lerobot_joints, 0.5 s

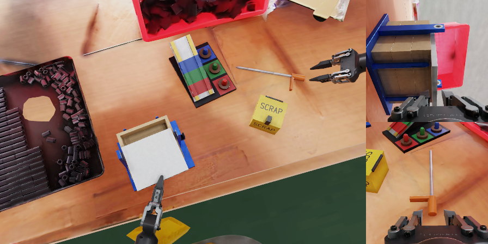R joints 24 27 -92 56 67 15 -55, 542 -407 42, 32 62 -71, 89 -46 0, 35. L joints 105 -68 -22 -119 -96 8 20, 346 96 108, 89 -46 -1, 0 -2 100, 21. Camera 210 80 837, 34 -9 -94, -27 -96 0
{"right_j1.pos": 23.7, "right_j2.pos": 26.7, "right_j3.pos": -92.4, "right_j4.pos": 56.4, "right_j5.pos": 66.6, "right_j6.pos": 15.0, "right_j7.pos": -55.4, "right_grip.pos": 34, "left_j1.pos": 104.8, "left_j2.pos": -68.1, "left_j3.pos": -21.6, "left_j4.pos": -118.6, "left_j5.pos": -95.8, "left_j6.pos": 7.9, "left_j7.pos": 20.0, "left_grip.pos": 21}

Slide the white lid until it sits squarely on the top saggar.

{"right_j1.pos": 23.7, "right_j2.pos": 26.7, "right_j3.pos": -92.4, "right_j4.pos": 56.4, "right_j5.pos": 66.6, "right_j6.pos": 15.0, "right_j7.pos": -55.4, "right_grip.pos": 35, "left_j1.pos": 108.0, "left_j2.pos": -67.9, "left_j3.pos": -21.5, "left_j4.pos": -119.4, "left_j5.pos": -94.9, "left_j6.pos": 7.3, "left_j7.pos": 22.2, "left_grip.pos": 0}
